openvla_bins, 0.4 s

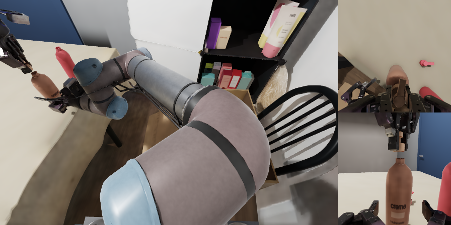R -441 -78 631, -90 -21 38, 40 -76 52, 79. L -493 -157 549, 2 57 82, -42 -74 52, 26. Camera 559, -2 -57 -82

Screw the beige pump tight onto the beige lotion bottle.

118 124 130 128 128 128 232 128 128 128 128 128 128 1
